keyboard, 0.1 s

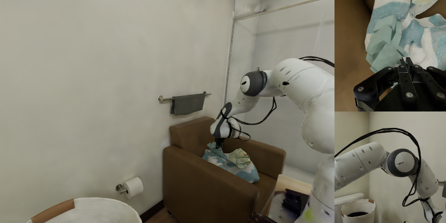R 401 540 1067, -2 92 40, 9 40 -91, 9. Camera 458, 0 24 97, 100 -1 0

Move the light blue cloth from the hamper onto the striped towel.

> f7 s6 x9
